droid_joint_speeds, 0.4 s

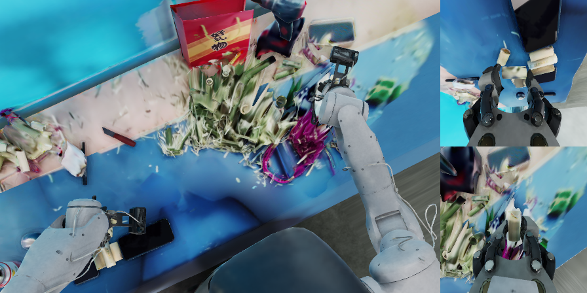R joints -74 -65 95 -99 -79 39 73, 465 -470 111, 47 -41 -79, -66 -75 0, 26. L joints -19 -49 51 -94 56 -41 -21, 395 286 69, 3 4 -100, -90 43 -1, 48. Camera 210 28 1276, 20 -10 -97, -46 -89 0

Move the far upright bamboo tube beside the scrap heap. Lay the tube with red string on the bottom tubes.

[-0.17, -0.10, -0.13, -0.32, -0.06, -0.11, 0.06, 0.90, -0.12, 0.48, 0.13, -0.29, -0.41, 0.21, -0.33, 0.70]
